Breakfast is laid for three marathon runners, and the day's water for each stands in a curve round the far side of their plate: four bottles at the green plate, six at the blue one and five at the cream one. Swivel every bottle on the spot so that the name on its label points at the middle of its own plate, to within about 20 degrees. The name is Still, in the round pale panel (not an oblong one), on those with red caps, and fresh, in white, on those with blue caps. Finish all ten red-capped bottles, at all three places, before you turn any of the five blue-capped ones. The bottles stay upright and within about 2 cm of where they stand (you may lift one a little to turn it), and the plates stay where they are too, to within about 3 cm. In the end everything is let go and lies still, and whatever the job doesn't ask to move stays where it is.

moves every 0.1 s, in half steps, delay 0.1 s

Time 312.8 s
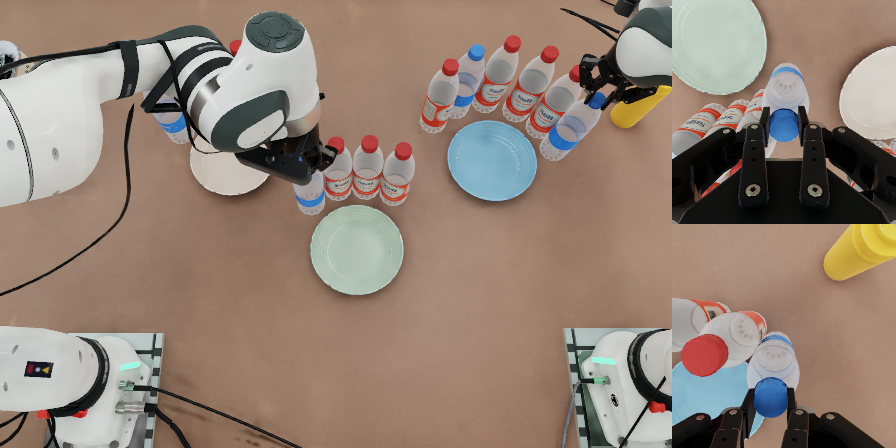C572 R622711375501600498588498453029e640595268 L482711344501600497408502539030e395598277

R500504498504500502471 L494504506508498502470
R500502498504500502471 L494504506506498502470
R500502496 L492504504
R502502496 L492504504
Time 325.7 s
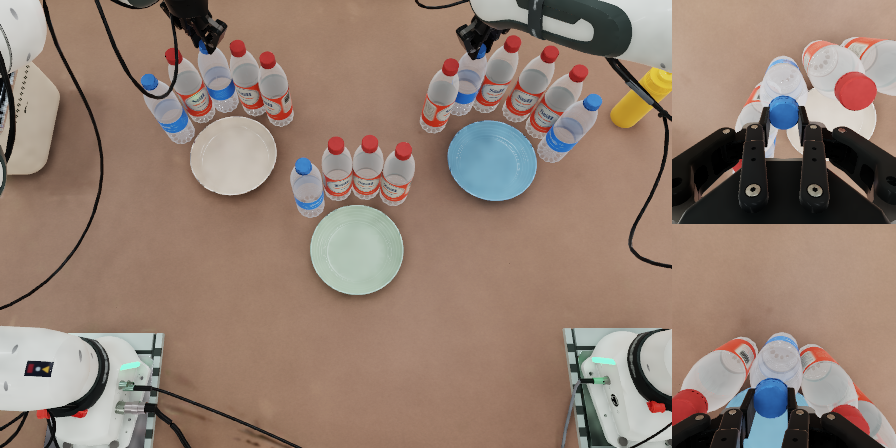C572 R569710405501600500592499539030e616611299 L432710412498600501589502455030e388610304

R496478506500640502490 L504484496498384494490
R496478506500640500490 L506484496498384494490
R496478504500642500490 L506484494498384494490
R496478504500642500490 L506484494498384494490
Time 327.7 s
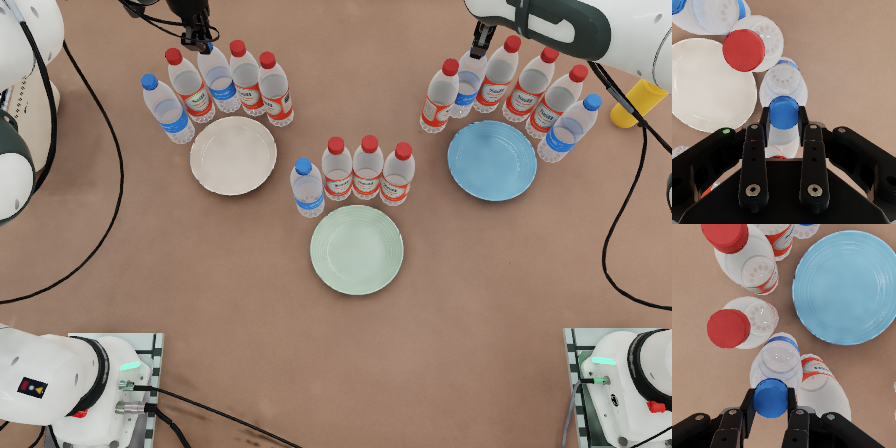C572 R568709406500600500466500406030e609612296 L432710413499600500507500600030e394610303

R500506496 L504504492
R500512496 L504510492
R500516498 L504514494
R502514498500500500524 L504514494500502500524
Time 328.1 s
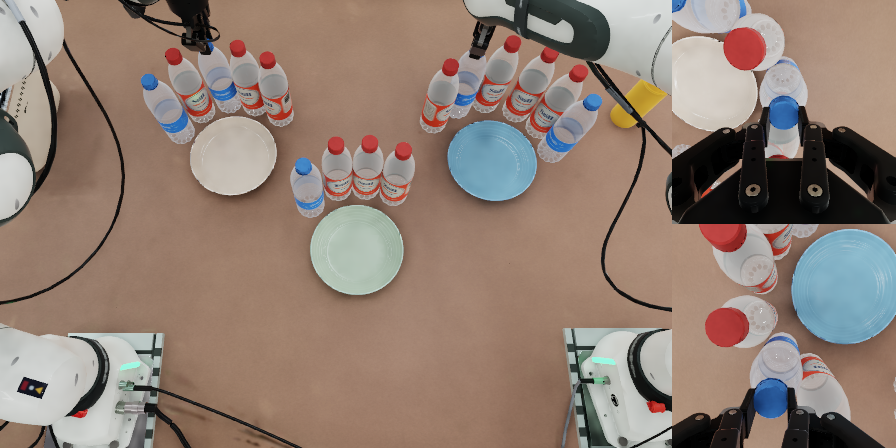C572 R567710405500600500465500406030e609612296 L432710412500600500507500600030e395610303

R502508498500500500524 L504514494500502500524
R502472498500500500524 L502478494500518500524
R502436498500500500518 L502442494500534500517
R506420490500500500532 L478438482500548500506
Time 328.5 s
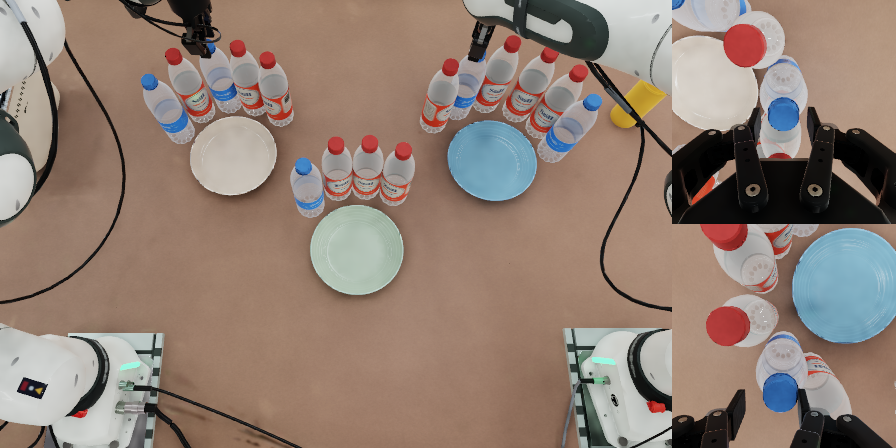C572 R567708406500600500465500406051e609612296 L433710412499600500510500600051e394610302

R512416482498500498526 L457444467500556498500
R527426470498500496526 L433464453500552498500
R537436463498498494514 L417486439500548500500
R543444461498498492500 L413498431498542500500
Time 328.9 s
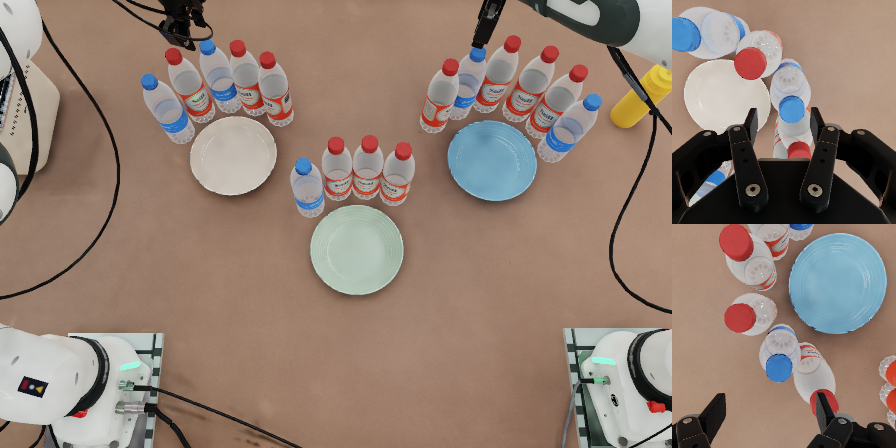C572 R567695405497600500465499406079e612609293 L428701410499600500533500594054e392607298

R549454453498498492500 L419504427500540498500
R553464449498498492500 L427508433502538498500
R553476447498498492500 L437510441504534498500
R549484447498498492500 L447510449504530498500
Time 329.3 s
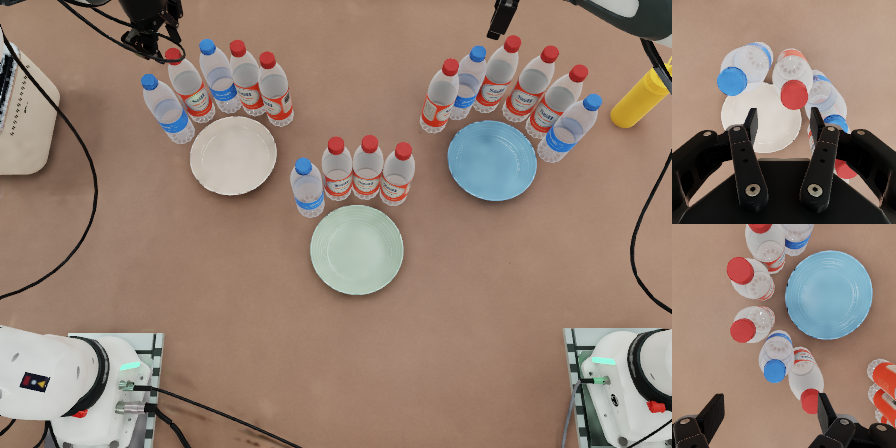C572 R571685401497600500465499406080e617605289 L416701401499600498550502587054e388602290

R539494455498498492500 L463508461504522498500
R535500459500498492500 L471508467504522498500
R533506463500498492500 L474508474504522498500
R533508467500498492500 L476508478504522498500
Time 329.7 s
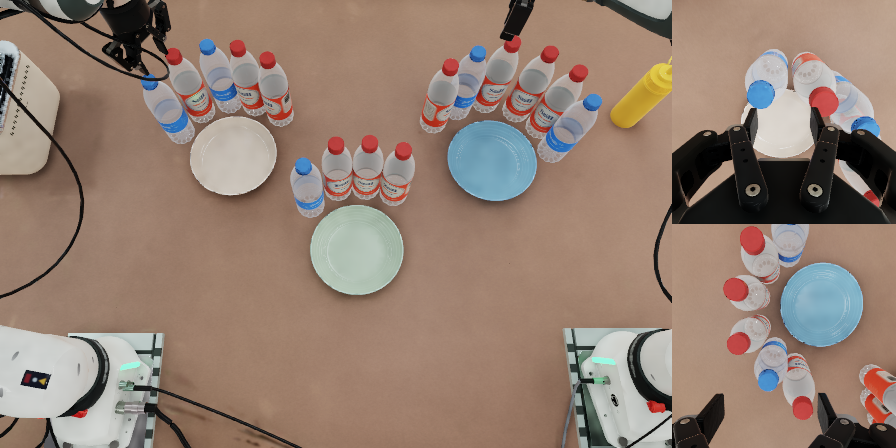C572 R575681397497600500465499406080e621602286 L410701396499600498558502581054e385599285

R531508469500498494500 L476508482504520498500
R529508470500498494500 L476508484504520498500
R528508472500498494500 L476506484504518498500
R526506472500498492500 L478506484504518498500
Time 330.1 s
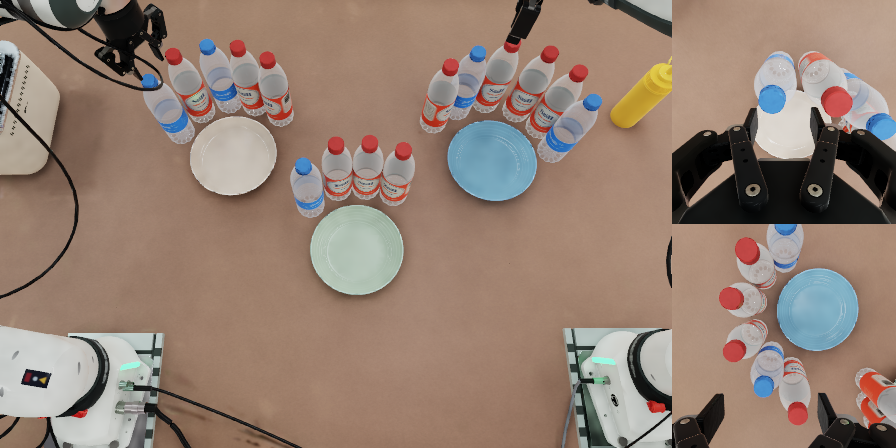C572 R577680395497600499464498407080e623601284 L408702394499600498564502576054e385598283

R524508474502498492500 L480504484504516498500
R522510478502498492500 L486504488504512498500
R518512480500498492500 L490502492504510498500
R518512484500498492500 L492502494504508498500
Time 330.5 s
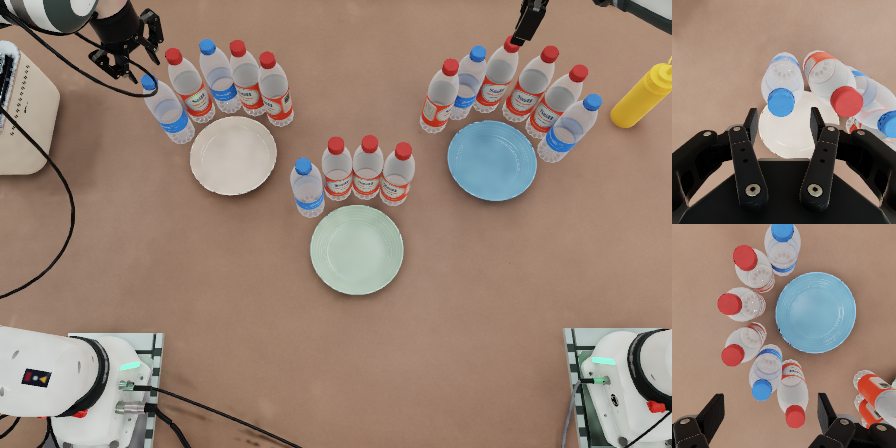C572 R578679393497600499464498407080e625600282 L406703393499600498568502573054e384598282

R516514486500498492500 L494502496504506498500
R516514486500498492500 L494502496504506498500
R512512486500498494500 L494502496504504498500
R508506490 L496500496
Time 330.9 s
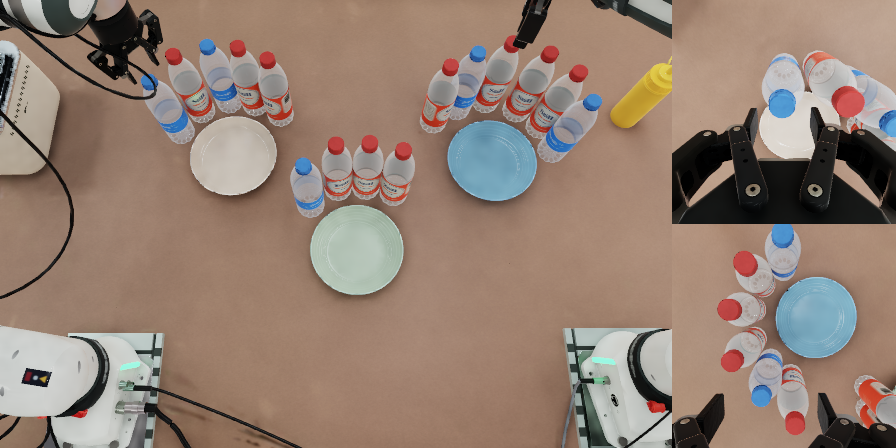C572 R579681393500600499465499407080e625600282 L405703393499600499569501572054e384598281

R502502494 L500498496
hold
R498498502
R498500506
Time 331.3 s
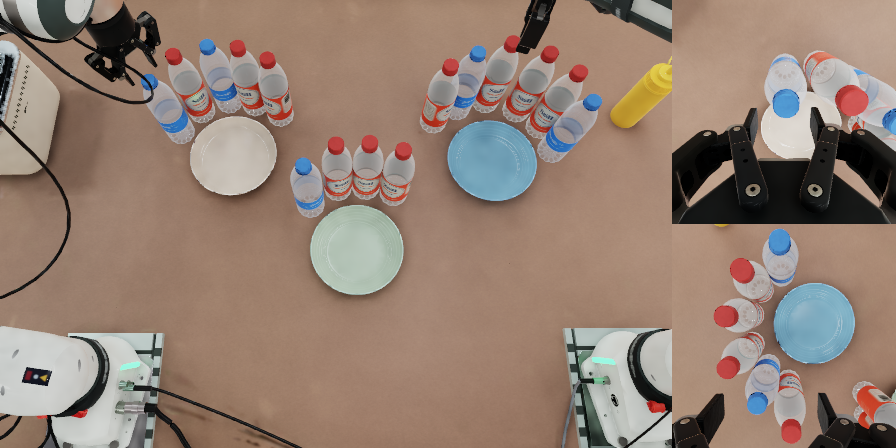C572 R580681391501600499465499406080e626599281 L405703392500600500570500571054e384597280

R498500506
R498502506 L498502504
R500502504 L498502504
R500502504
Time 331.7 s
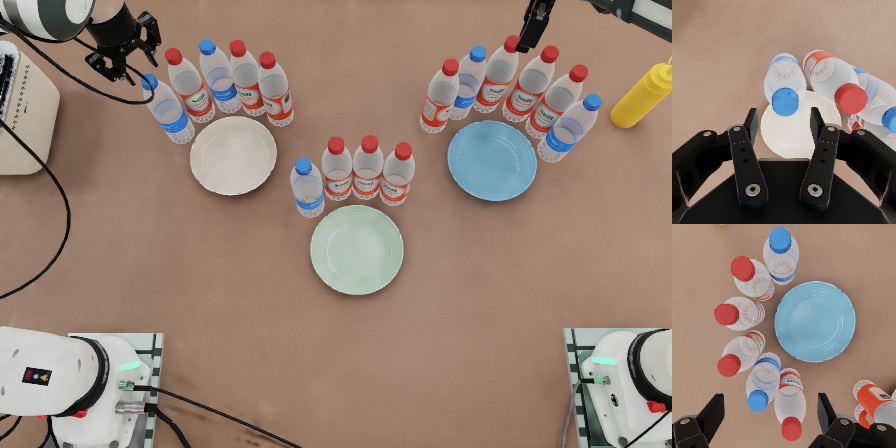C572 R580681391500600499465500406080e626599281 L405703392500600500570500571054e384597279

R502502504
R502502504
R502502504
R502502504
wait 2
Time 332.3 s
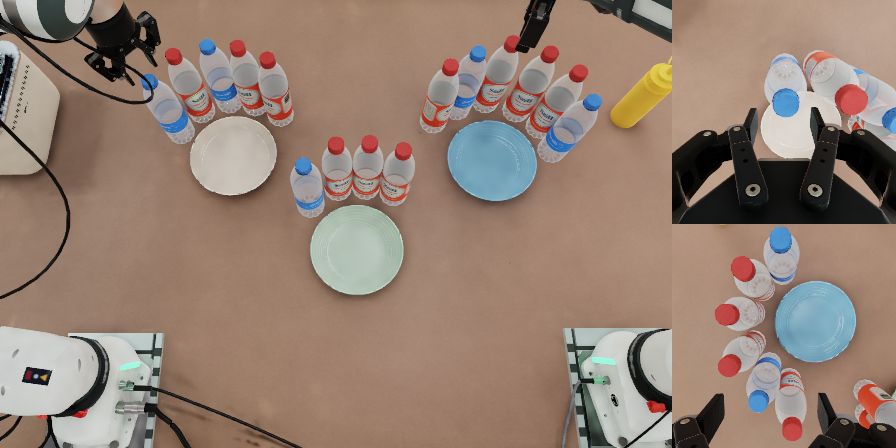C572 R580681391500600499465500406080e626599281 L405703392500600500570500571054e383597280

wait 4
L502528500
L502552496
L502560494
L502560492
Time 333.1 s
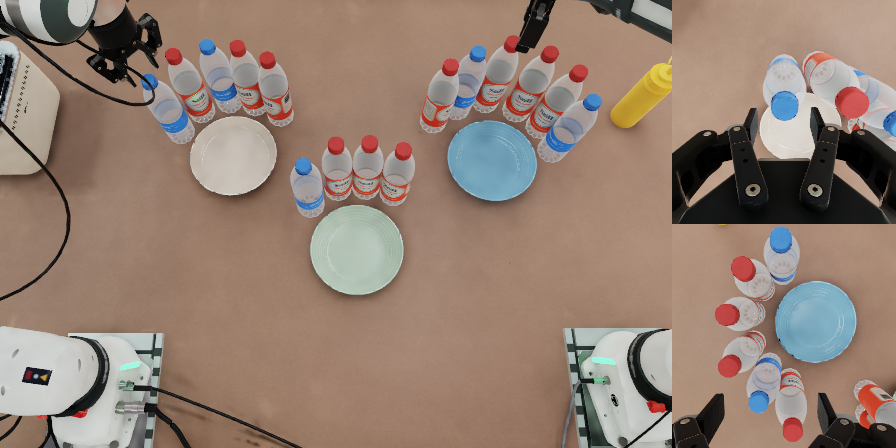C572 R580681391500600499465500406080e626599281 L405705392500600500570500571054e384597281

L502540494500500500460
L502520494500500500460
L502506496500500500460
L502500494500500500461
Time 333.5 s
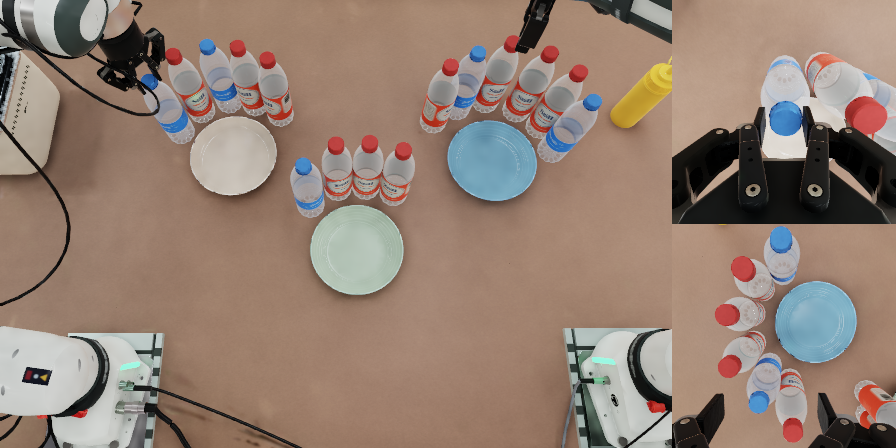C572 R580681391501600499465500406080e626599281 L405712392500600500570500571035e384598283

L502498494500500500469
L502498494500500500469
L502486496500500500469
L502474498
L502472502500484500490
L502468506500466500490
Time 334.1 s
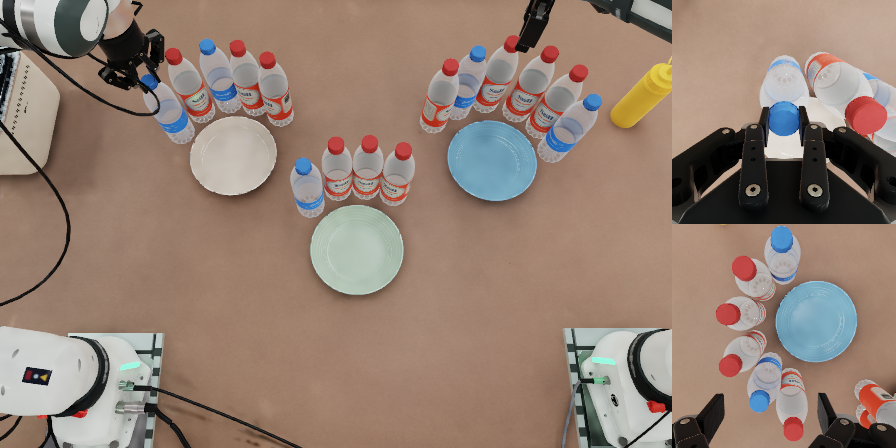C572 R580681392500600500465500406080e626599281 L405712392500600500570500572031e384598283

L502468506500432500490
L502468506500404500490
L502470506500386500490
L502470506500378500490
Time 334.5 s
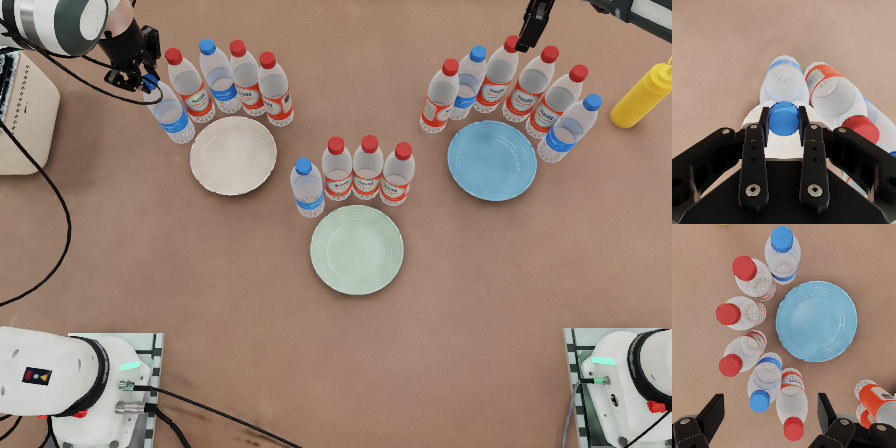C572 R580681392500600500465500406080e626599281 L405712392500600500534500594031e384598283

L500470506500376500490
L498470506500374502490
L498470506500374502490
L498470506500374500490
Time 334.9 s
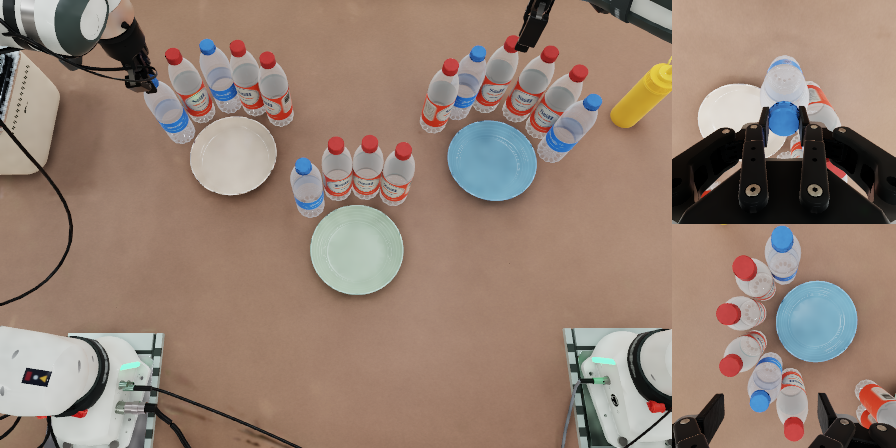C572 R580681392501600500465500406080e626599281 L405712392500600500478500598031e384598283

L498470506500396500490
L498470506500416500490
L498470506500448500490
L498470506500472500490
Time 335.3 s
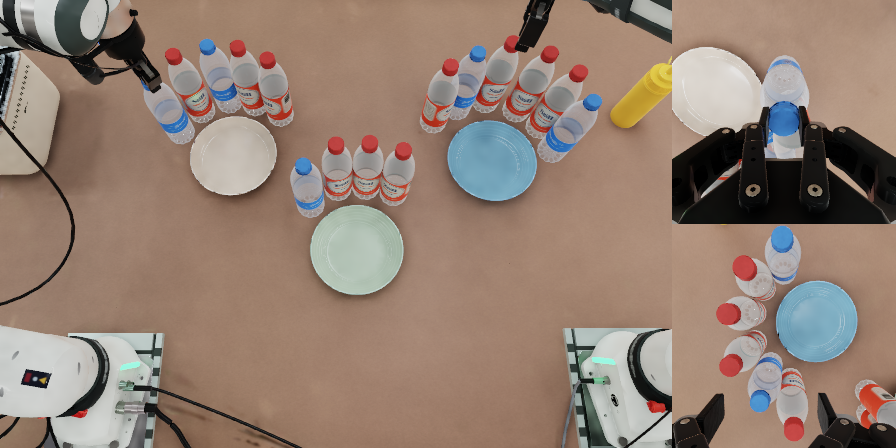C572 R580681392501600500465500406080e626599281 L405712392500600500432500573031e384598283

L500470506500486500490
L500470506500494500490
L500470506
L500470506
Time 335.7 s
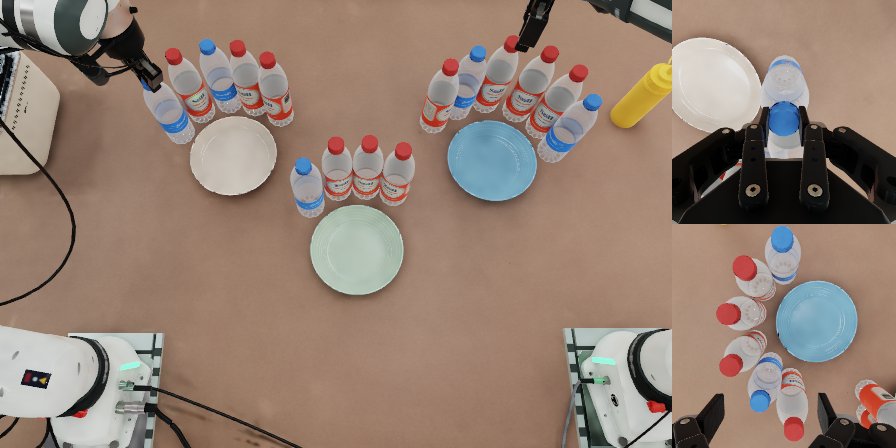C572 R580681392501600500465500406080e626599281 L405712392500600500427500568031e384598283

L500478504
L500490502
L498504498
L498512496
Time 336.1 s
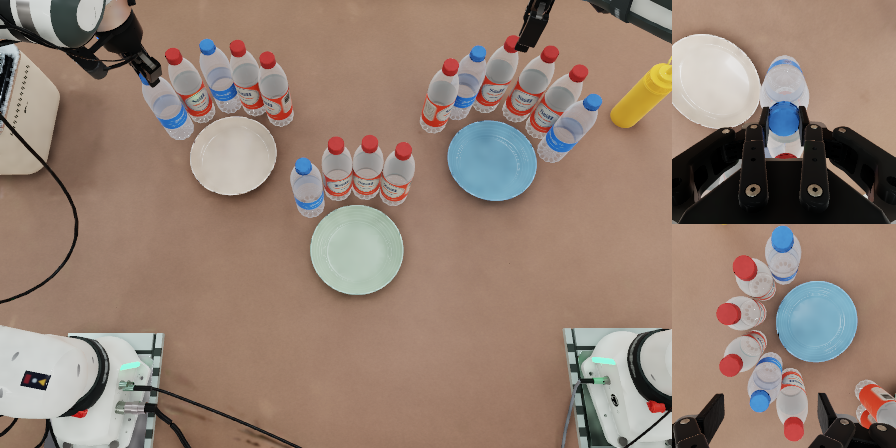C572 R580681392501600500465500406080e626599281 L405709393500600500426500567031e384598283

L498518496
L498522496
L498522496500500500523
L498520498500500500523
L500482498502500500523
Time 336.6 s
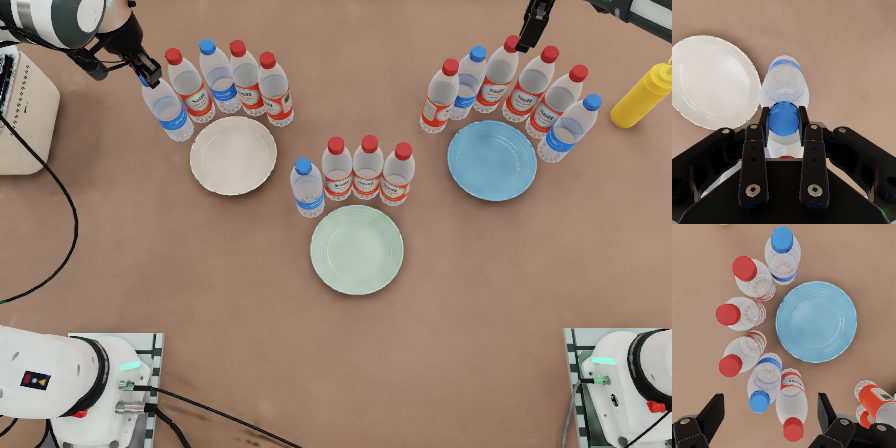C572 R580681392501600499465500406080e626599281 L405710392500600499426501567033e384598283

L500444500502500500517
L494428490500500500531
L488424480498500502526
L475422466498500502526
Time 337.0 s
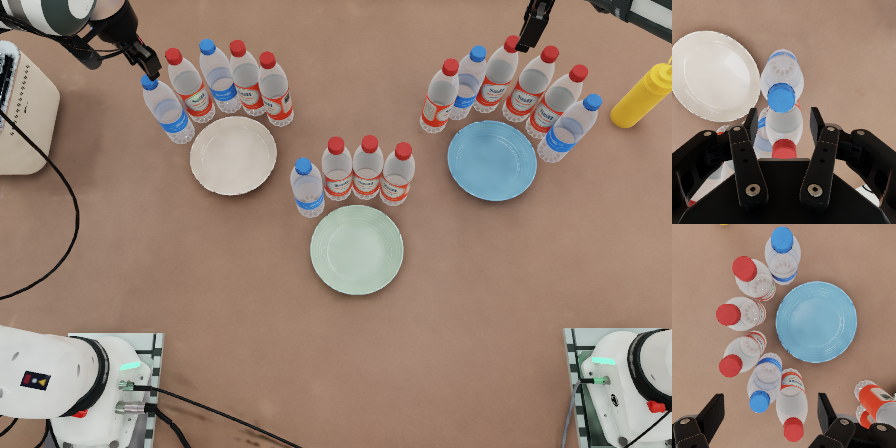C572 R580681392501600500465500406080e626599281 L406701394500600500426500567059e384597281

L463422453498500502514
L447428439
L433432429
L439458437
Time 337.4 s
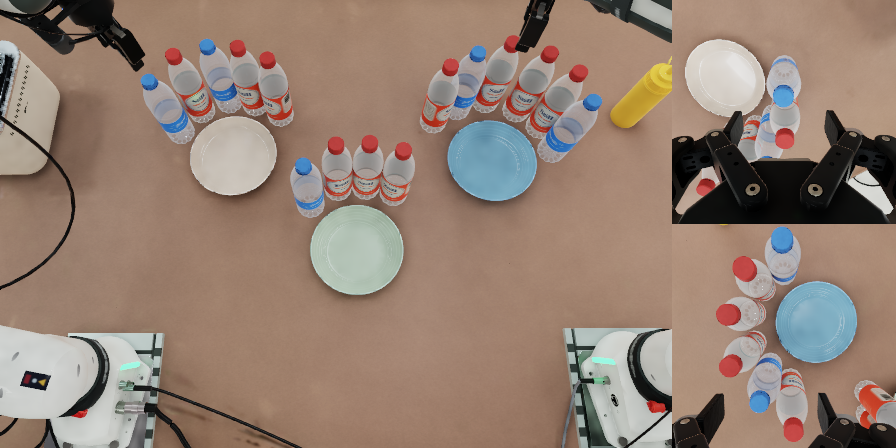C572 R580681392501600500465500406080e626599281 L402687389501600500425501566079e382595273

L449486447
L463510457500506502500
L473522466498506504500
L475524470498506504500
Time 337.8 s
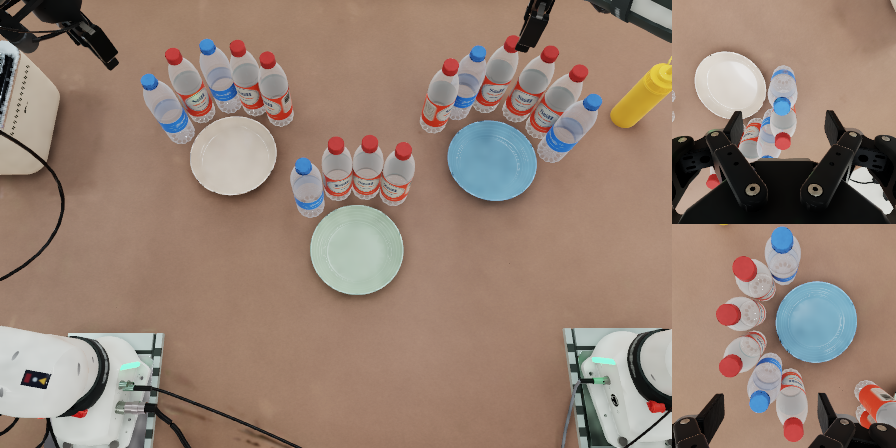C572 R580681392501600500465500406080e626599281 L396679383502600501424501565079e380594265

L474522474498506504500
L472518474500506504500
L474518476500506504500
L476518478500506504500
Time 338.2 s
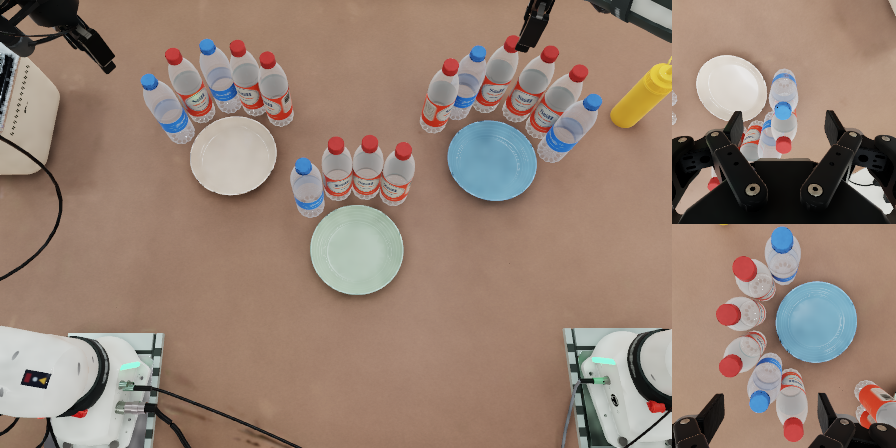C572 R580681392501600500465500406080e626599281 L395679382502600500424501565079e379594264

L480520480500506504500
L480522482498506504500
L482524484498506504500
L482524484498506504500
